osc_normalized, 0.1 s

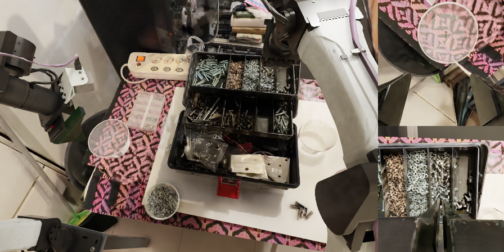R 504 -159 196, 60 1 -80, 0 -100 -1, 4. L 274 304 174, 27 -32 -91, -75 -66 1, 86. Camera 80 -86 646, 43 19 -88, 21 -97 -11

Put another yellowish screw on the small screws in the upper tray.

[0.003, 0.001, -0.043, -0.009, 0.022, 0.002, 1.00, 0.000, 0.000, 0.000, 0.000, 0.000, 0.000, -0.99]
